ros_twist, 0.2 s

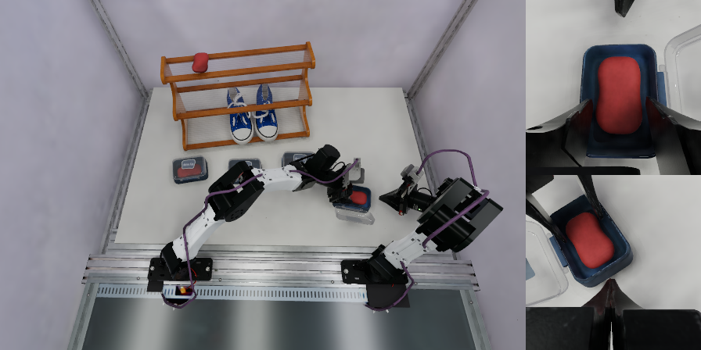R 231 -353 65, 55 73 -41, 74 -65 -16, 0. L 254 -254 44, -14 -90 -42, -99 16 0, 58. Camera -163 29 960, 47 2 -88, 2 -100 -1

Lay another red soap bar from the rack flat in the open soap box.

right_twist: {linear: {x: 0.000, y: 0.000, z: 0.000}, angular: {x: 0.00, y: 0.00, z: 0.00}}
right_gripper: {position: 0.000}
left_twist: {linear: {x: 0.000, y: 0.001, z: -0.002}, angular: {x: 0.00, y: 0.00, z: 0.00}}
left_gripper: {position: 0.066}
